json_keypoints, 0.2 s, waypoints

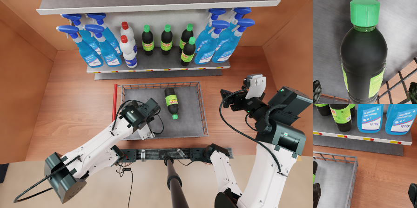R 269 -290 313, 81 13 -58, 15 -99 0, 93. L 187 124 136, 21 13 -97, -48 88 1, 88. Camera 64 27 792, 30 1 -95, -2 -100 -1
{"right": {"points": [172.0, -305.4, 382.7, 260.3, -234.6, 313.5, 277.2, -346.0, 313.0]}, "left": {"points": [162.1, 108.7, 252.1, 161.3, 171.3, 136.3, 213.0, 76.2, 135.1]}}

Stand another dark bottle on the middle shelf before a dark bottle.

{"right": {"points": [172.9, -305.3, 383.6, 261.0, -234.9, 313.8, 277.5, -346.9, 313.3]}, "left": {"points": [171.7, 110.4, 230.3, 170.7, 173.2, 114.7, 222.2, 78.5, 113.1]}}
